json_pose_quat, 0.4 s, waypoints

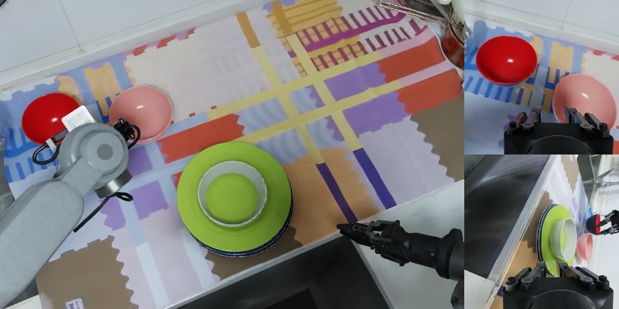R 308 -276 109, 65 54 -53, 41 34 85, 20. L 664 46 90, 59 -7 -80, 16 -96 21, 37. Camera 132 12 1004, 39 -16 -90, -39 -92 0
{"right": {"position": [0.308, -0.276, 0.109], "rotation": [0.205, 0.373, 0.793, 0.437], "gripper": 0.020}, "left": {"position": [0.664, 0.046, 0.090], "rotation": [0.073, 0.943, 0.111, 0.305], "gripper": 0.037}}

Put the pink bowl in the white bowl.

{"right": {"position": [0.309, -0.276, 0.109]}, "left": {"position": [0.688, 0.041, 0.056], "rotation": [0.073, 0.943, 0.110, 0.305], "gripper": 0.038}}
